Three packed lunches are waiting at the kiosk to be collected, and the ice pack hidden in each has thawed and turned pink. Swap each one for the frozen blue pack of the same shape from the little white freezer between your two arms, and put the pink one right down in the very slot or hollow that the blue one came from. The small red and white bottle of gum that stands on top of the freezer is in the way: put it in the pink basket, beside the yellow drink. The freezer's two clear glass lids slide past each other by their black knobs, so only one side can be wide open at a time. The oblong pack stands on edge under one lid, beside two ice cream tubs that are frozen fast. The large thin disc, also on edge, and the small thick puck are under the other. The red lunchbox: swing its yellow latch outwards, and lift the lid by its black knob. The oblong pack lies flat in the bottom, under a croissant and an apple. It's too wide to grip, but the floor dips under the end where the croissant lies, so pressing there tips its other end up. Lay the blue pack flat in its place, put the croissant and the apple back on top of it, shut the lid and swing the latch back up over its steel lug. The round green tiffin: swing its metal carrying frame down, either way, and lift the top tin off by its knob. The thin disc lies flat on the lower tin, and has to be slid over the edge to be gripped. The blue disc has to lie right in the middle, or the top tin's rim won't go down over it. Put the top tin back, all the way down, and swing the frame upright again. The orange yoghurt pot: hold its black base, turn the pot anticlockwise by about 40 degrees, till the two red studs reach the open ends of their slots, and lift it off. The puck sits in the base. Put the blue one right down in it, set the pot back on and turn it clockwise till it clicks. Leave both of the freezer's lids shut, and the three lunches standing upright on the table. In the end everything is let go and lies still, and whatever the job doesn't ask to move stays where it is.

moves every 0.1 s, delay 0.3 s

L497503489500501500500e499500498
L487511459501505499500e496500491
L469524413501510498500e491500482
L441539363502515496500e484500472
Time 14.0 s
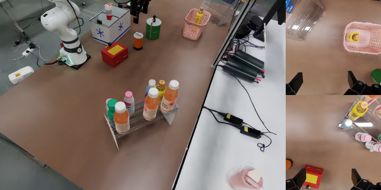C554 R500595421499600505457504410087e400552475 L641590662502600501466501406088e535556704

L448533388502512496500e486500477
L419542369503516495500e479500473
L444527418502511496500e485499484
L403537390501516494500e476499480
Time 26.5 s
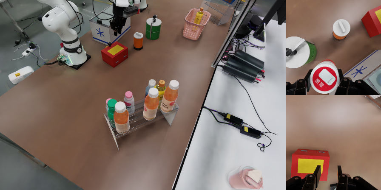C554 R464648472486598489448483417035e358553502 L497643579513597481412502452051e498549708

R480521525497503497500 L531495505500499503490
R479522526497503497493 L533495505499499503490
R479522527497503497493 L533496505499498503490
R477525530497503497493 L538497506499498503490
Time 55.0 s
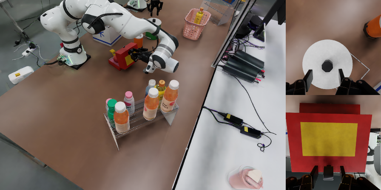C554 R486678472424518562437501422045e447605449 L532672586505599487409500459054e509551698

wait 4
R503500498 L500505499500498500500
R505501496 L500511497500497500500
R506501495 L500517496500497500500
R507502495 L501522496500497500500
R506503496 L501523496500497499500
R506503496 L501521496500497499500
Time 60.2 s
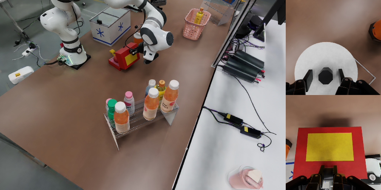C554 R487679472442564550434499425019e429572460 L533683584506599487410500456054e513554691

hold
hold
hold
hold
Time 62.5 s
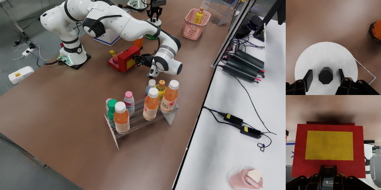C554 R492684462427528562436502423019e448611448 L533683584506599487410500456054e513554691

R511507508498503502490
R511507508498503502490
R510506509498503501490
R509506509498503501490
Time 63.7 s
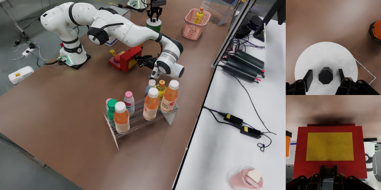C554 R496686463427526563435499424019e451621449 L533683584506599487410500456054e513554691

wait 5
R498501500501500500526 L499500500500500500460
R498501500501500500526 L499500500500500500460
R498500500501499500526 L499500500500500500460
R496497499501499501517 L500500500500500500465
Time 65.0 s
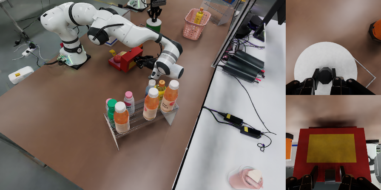C554 R496688464428526564434500425045e451621449 L533683584506599487410500456028e513554691

R498494496
R499495497
R500497498
hold
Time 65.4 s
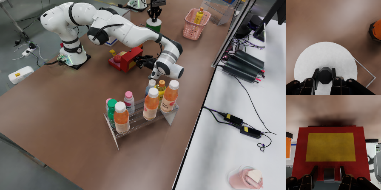C554 R496687464427525564434500425045e451621449 L533683584506599487410500456028e513554691

R503490498496499495500 L500490500
R505481496492499491500 L500480500
R505473496486499485500 L502467499
R500468497482499481500 L504454497
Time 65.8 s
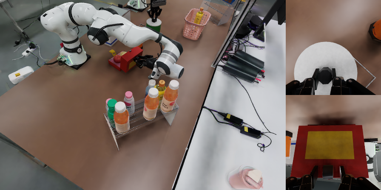C554 R496686463427526564434500425045e450620449 L533683584506599487410500456028e513553691

R488469499482494480500 L518456491
R475472501483489480500 L531464485
R472485502488490487500 L529476487
R470495504491488489506 L535487484
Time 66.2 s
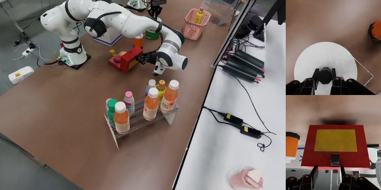C554 R501679463433542562433503426045e448607450 L533679584506599489410501455028e512553692

R471504505493487491506 L538494480
R474509505494485490506 L543498475
R479508504495488492500 L535499476
R480506503494487491500 L538501474
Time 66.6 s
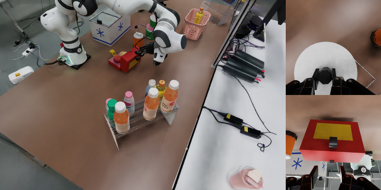C554 R496671464436559550442505419051e438583456 L542672581508599489411502455028e514553692

R480504502494486490500 L539502473
R479504502493485489500 L544502472
R483503502494488491500 L537500477
R482503502494487490507 L536509478
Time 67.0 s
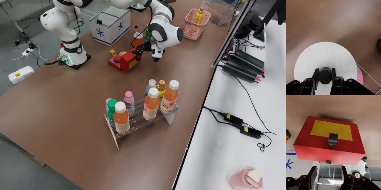C554 R492672466436564542451508413051e433576460 L552674576506599489411500455028e518556687

R481504501493486489507 L534517479
R480505501493484488506 L536524478
R483504500494487491500 L530518481
R482503501494487490500 L528523481498502499490
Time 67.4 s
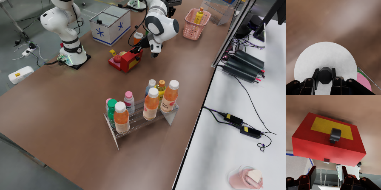C554 R489672468438571533462509408058e428569464 L561677572505599489411500454028e524560682

R482503500493486489500 L527527481498502498490
R481504500493484488500 L528533481497503498490
R484502499494487491500 L524525483497503498490
R482501501493485489507 L521528485497503498490
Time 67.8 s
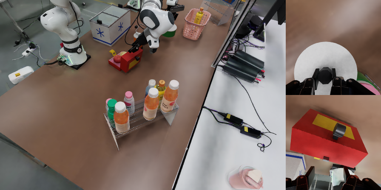C554 R485672469440576526471510405058e422564468 L566685569504599490411499454028e528565676

R481502501493483487507 L519531486498502498490
R482502500493484488507 L517526488497502497490
R478501502492481486500 L515521489497502497490
R476500502491479484500 L513514490497502497490
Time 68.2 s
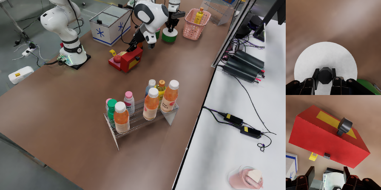C554 R481672471445582517484509402062e415558474 L570696567504599490411499455028e532571671

R474501503491476482507 L511504491498502497490
R471500504490475481507 L510500492498502498490
R469502503490475481510 L509500493498502498490
R469503503490475480500 L509500494498501498490
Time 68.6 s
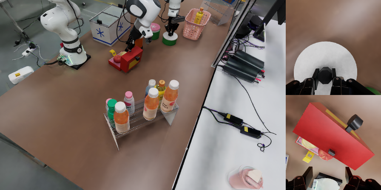C554 R476674474455589505503507400066e402553483 L572704566504599489411499455028e535575668

R470515504491476480511 L509500494498501498527
R472526505491476480507 L509500494498501498527
R478522504493483485506 L509500494498502498527
R481528504495485487500 L506501497499502498517
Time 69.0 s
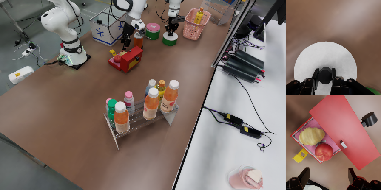C554 R469676477471595490527498404077e386550494 L572704565504599489411499455028e535575668

R486531503496486488500 L502503500500501499505
R489537504496485488500 L499504501
R490530504496487490500 L498503501
R494517502496491493500 L498491501
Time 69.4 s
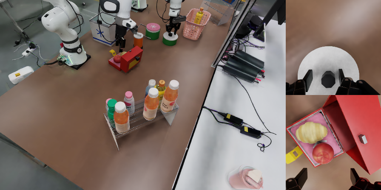C554 R463685479486597482541489409083e375550500 L575703564506599487410500456054e535576667

R499505500497494495500 L499480501
R504498499497496496500 L496470503500503500500
R506496498497496497500 L491463507499506501500
R506496498497496497500 L479464515498513502500
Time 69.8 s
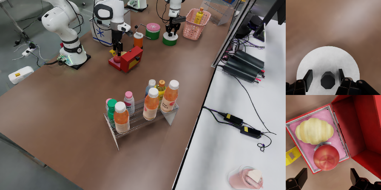C554 R459694480493598480547486413083e375550501 L575703563506599487410500456055e535576668

R505496498497496497500 L468467522497519503500
R504496499498497497500 L460474529496522504500
R502497499498499498500 L458479533494524503500
R500498499 L458483534494525503490
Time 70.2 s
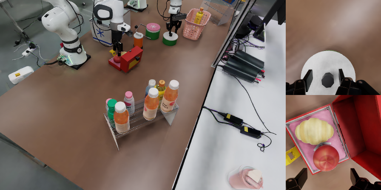C554 R460694480494598480548485414083e374550501 L574696561507598484406501465055e534573670

R499498499 L458485535494525503490
L458486535494525502488
L459486534493525502500
L460486534493525501494
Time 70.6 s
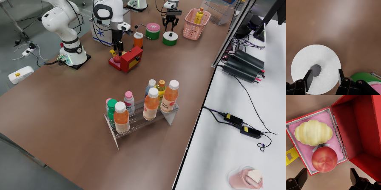C554 R461693480496597478550483415083e374550501 L564692565499597477401497490049e533567677

L461487534493525501500
L462487534494525500489
L463488533494524500491
L473490528496516499492
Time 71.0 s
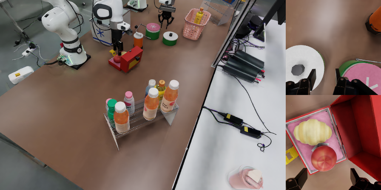C554 R461692479497597477549482415083e373550502 L553690570490595471402495519040e533563684

L475492527497515499500
L477494526497514499500
L477495525497515499500
L483496523498510499500
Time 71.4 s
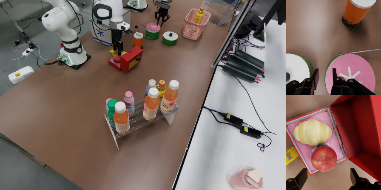C554 R461692479497597477549482415083e373550502 L543687575481593468410496543030e532559689

L486497522499508499500
L487498521499507499500
L486498521499507499500
L486498521500507499500
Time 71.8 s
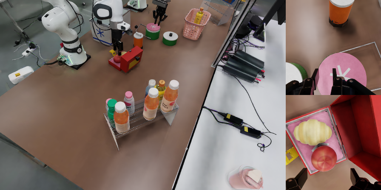C554 R461692479497597477549482415083e373550502 L538687577476591467417498555030e532558692

L487499520500506499500
L488499520500506499500
L488499520500506499500
L491499519501504499500
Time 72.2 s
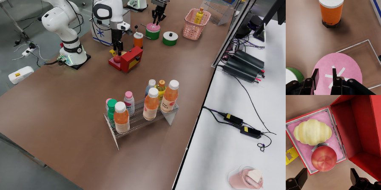C554 R461692479497597477549482415083e373550502 L535687579473590467422499562030e532558693

L494498517
L495498516
L496498516
L496498516
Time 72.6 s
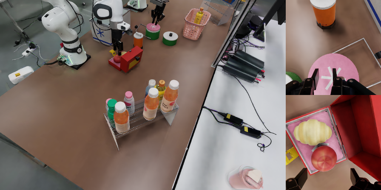C554 R461692479497597477549482415083e373550502 L533687580471590467425500566030e532558693

L496498516
L497498514
L499497511
L500497506
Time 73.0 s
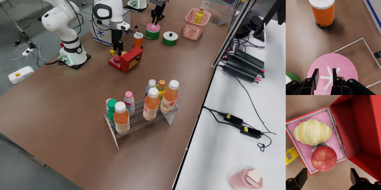C554 R461692479497597477549482415083e373550502 L532687581470590467425499566030e531557694

L500498502
hold
L500500498
L499501497
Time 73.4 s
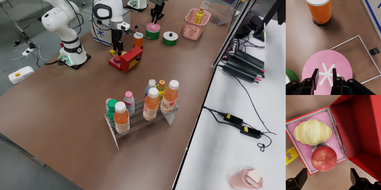C554 R461692479497597477549482415083e373550502 L532686584472591469425500566030e529556695

L499501497
L499501497
L499501497
L499501497
L499501497
L499501497
R500505501 L489501486
R499509501 L480501475
R499512502 L471501464
R500511502 L477502467
R500517500 L477503465
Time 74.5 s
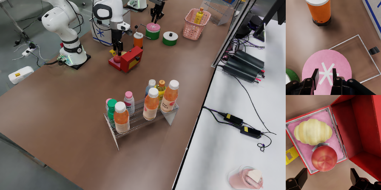C554 R460693480496597477549482415083e374550502 L530686583472591469425500567030e528556694

R500523499 L478505464
R500522497 L484505469
R499530498 L490506476
R499534498 L497507484
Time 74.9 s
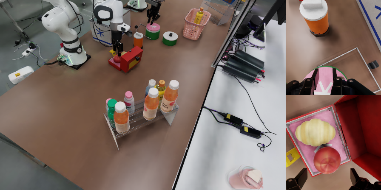C554 R460696481496597477550482415083e377550500 L522685576471591469426499567030e529558691

R499536499 L503508490
R499528501503501500500 L504507492
R501518503504501500500 L503511492
R503507502504501499500 L502515492
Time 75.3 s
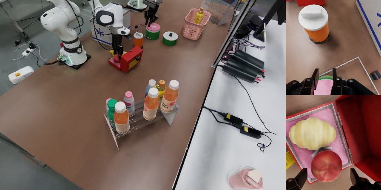C554 R460705480497597474550479416083e387550496 L518687571470590469426498567030e530560687

R504501500 L501518492
R503499498 L501518492
R501499497 L501517492
R500499497 L501515492
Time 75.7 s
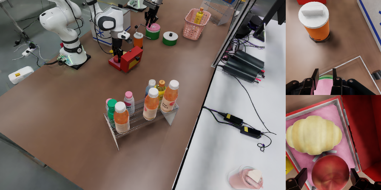C554 R459709481495597478550483415083e395550491 L518689571471591469426499567030e531561686

R499499497 L501513492
R498499498 L501513492
R497499498 L501511492
R497499499 L502508492
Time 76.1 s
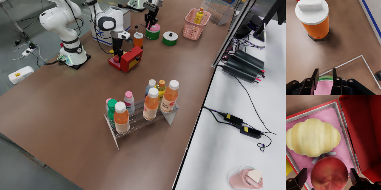C554 R460709481497598478549483415083e395550491 L518693571470590469426498567030e534563683

R497499498 L502505492
R499499498 L502504492
R500498498 L502503493
R500498498 L501503493
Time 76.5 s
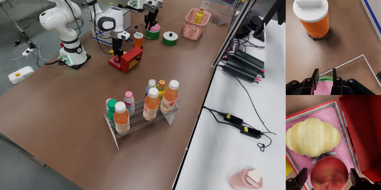C554 R460710481497598479549483414083e395550491 L518695571470590470426498567030e535564682

R500498498 L500503494
R500498498 L500502495
R500498498 L500501497
R500498498
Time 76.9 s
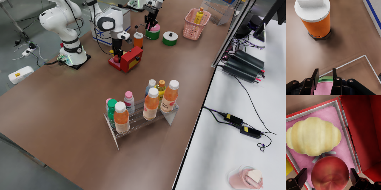C554 R460710481497598479549483415083e395550491 L518696570471591469425499566030e535565682

hold
hold
hold
hold
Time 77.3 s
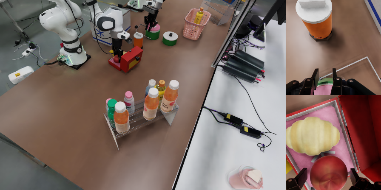C554 R460709480497598478549482415083e394550492 L518696568472591469425499566030e535565681

hold
hold
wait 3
R500501501500500501460
R500501501500500501460
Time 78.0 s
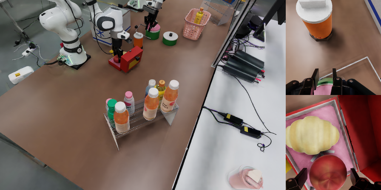C554 R460709480497597478549482415083e394550492 L518696568472591469425499566030e535566681

R500501501500500501460
R500501501500500501460
R500501502500500501460
R499501502500500501460
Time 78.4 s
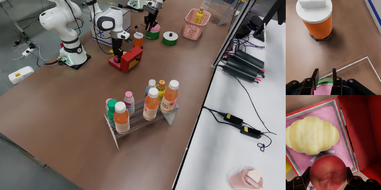C554 R460709480497597478549482415067e394550492 L518696568472591469425499566030e535566681

R499501502500500501460
R499501502
R499501501
R499501501
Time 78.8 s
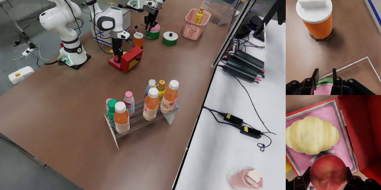C554 R460709480497597478549482415065e393550492 L518696568472591469425499566030e535565681

R499501501
R499491501 L504499505
R499481501 L507499509
R498467496499501500490 L509499512
R498455487497502498490 L509499514
R497447479496503497490 L508499515
R492447471496504496490 L507499516
R488450467496506497490 L507499516
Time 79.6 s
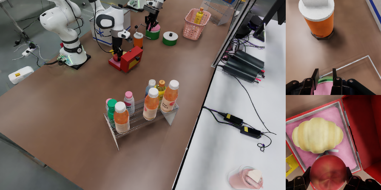C554 R459704482493598482548487413065e387550497 L521696569472591468424499565030e536565682

R485456466497507497490 L507499516
R485472461498510498490 L507499516
R485487456499512498490 L507499516
R486498453500513498490 L507499516
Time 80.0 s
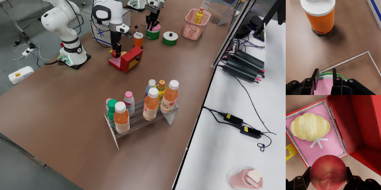C554 R457692476493598479544484412065e372551503 L522696571472591468423499564030e537565683

R489508449500514499490 L507499516
R495513446499515499490 L506499516
R500517445499514499490 L506499516
R503517458499511500490 L504499513
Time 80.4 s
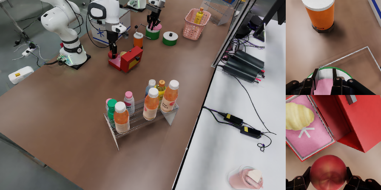C554 R452688464492598480531484407065e367552506 L525696574472591468424499565030e538564685

R508521461500512501490 L502498511
R514522460500513500490 L500498508
R519524454500515500490 L499498507
R518521463501512500490 L499498507
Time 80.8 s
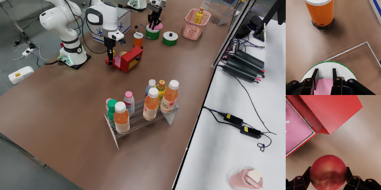C554 R450691451490597480520482404065e374551503 L527696576472591469424499565030e538564687

R523523464502512500490 L499498506
R527524463502513500490 L499498506
R531525459501514499490 L499498504
R526523466501511499490 L499499503
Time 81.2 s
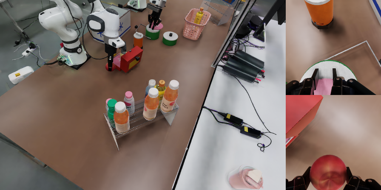C554 R452695442488597480509481402065e384550495 L527696577472591468424499565030e538563687

R528525465501512499490 L499493501
R529526463500513500490 L499487499
R531526457500514500490 L499482498
R524523463500511501490 L500485497
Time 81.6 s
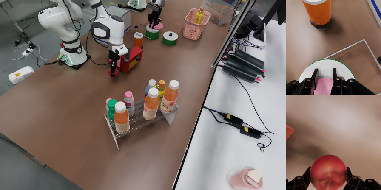C554 R459699433486598483497483402065e394551481 L526696578472591469425500566030e536562688

R523525460500512501490 L501484498
R523527457500513501490 L501484498
R521526458499513501490 L501485498
R515532464499509502490 L506487503
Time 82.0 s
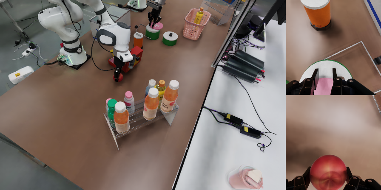C554 R466703426485598485487483402065e400554470 L526692578472591469425500566030e535560690

R509537473498506502490 L510489507
R503533481498504502490 L510493508
R501527486498503502490 L512494510
R501520487498502501490 L511495510
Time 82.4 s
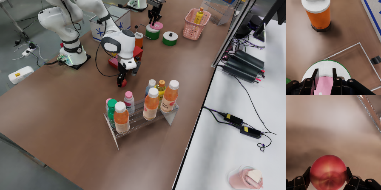C554 R472708418485598488477485404065e406558461 L527688579472591469425499566030e532558692

R501515486497501501490 L511494509
R500513485496501501490 L510494508
R499513485496501501490 L509494506
R498514486497501500490 L508494505
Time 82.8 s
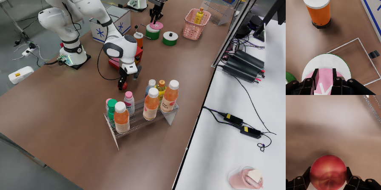C554 R473713418483598490475485404065e409561456 L530687583472591469425499566030e531557695

R498514486 L507494504
R498514486 L507494503
R499514486 L507495502
R500514487 L505495500
